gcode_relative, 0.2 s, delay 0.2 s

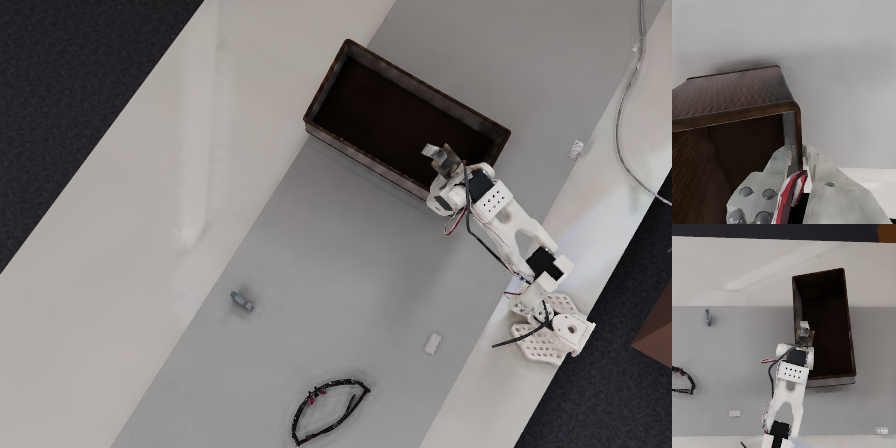R 218 -56 146, 31 -9 -95, 4 100 -8, 6. Camera 107 391 1437, 15 -24 -96, -85 -53 0

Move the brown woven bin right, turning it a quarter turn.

G91 G1 X-0.4 Y2.3 Z-0.8 A0.2 B0.9 C0.6 S19.3
